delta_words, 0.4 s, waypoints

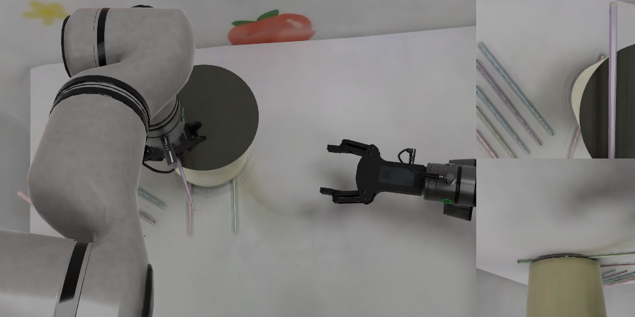R 150 778 164, -91 36 19, -20 3 -98, 62. L -86 664 165, 0 100 1, 94 -1 33, 4. Camera 902, 0 97 23, 100 0 0

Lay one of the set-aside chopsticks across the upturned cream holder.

R right 0 tipaway 0 L right 83 down 3 away 12 tipnear 1 cw 20 close 4
